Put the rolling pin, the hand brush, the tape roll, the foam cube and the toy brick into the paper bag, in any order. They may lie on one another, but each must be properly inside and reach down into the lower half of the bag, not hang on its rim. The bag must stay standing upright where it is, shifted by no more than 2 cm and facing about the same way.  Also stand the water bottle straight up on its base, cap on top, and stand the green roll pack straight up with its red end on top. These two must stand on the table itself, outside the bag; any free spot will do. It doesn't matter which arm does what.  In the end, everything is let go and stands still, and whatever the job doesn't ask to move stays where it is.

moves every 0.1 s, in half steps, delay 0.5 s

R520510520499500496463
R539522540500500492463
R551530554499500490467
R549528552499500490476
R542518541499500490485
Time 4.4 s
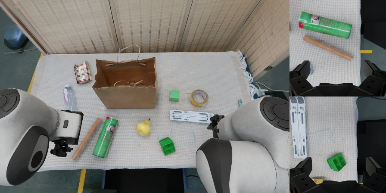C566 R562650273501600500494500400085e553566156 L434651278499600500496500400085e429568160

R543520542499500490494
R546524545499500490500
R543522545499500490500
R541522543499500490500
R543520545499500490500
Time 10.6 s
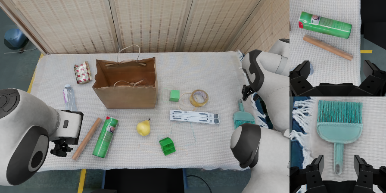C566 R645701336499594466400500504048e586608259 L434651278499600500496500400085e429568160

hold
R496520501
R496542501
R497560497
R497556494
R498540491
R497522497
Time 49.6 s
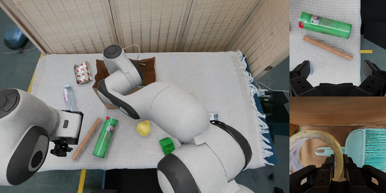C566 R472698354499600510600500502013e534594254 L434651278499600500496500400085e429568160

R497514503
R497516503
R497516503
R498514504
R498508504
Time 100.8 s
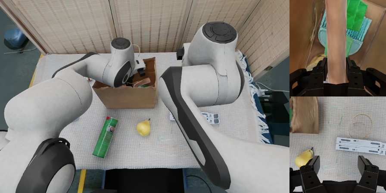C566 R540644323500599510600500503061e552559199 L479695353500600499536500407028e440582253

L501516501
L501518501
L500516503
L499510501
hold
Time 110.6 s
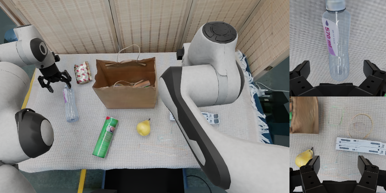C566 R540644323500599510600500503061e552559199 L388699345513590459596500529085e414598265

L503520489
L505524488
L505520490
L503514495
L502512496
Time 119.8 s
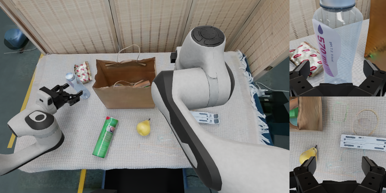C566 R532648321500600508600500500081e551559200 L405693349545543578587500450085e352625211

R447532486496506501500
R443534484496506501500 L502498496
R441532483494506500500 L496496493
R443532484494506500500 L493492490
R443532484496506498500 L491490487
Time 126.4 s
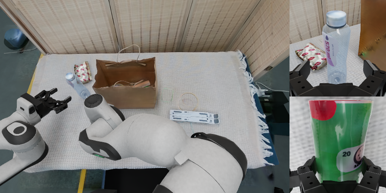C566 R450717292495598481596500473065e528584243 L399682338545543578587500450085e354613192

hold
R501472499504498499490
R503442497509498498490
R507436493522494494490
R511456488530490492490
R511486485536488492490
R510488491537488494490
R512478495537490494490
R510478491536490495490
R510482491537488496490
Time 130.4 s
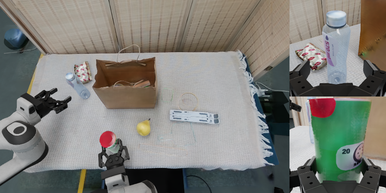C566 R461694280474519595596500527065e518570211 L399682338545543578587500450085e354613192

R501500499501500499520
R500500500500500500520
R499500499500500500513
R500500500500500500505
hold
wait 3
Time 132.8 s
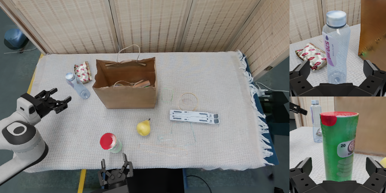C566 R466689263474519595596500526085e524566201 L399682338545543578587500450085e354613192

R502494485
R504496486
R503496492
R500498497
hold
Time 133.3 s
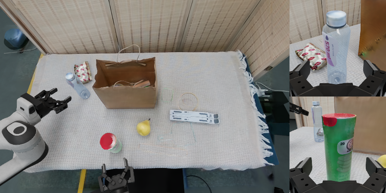C566 R467688258474519595596500527085e526564198 L399682338545543578587500450085e354613192

hold
hold
hold
hold
hold
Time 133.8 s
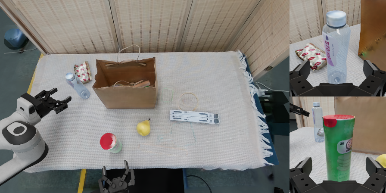C566 R467687257474519595596500527085e527564197 L399682338545543578587500450085e354613192

hold
hold
hold
hold
hold
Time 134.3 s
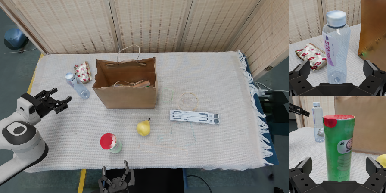C566 R467687257474519595596500527085e527564197 L399682338545543578587500450085e354613192

hold
hold
hold
hold
hold
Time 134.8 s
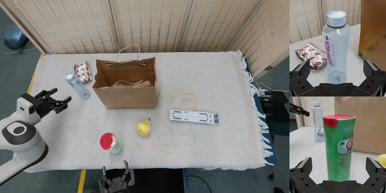C566 R467687257474519595596500527085e527564197 L399682338545543578587500450085e354613192

done
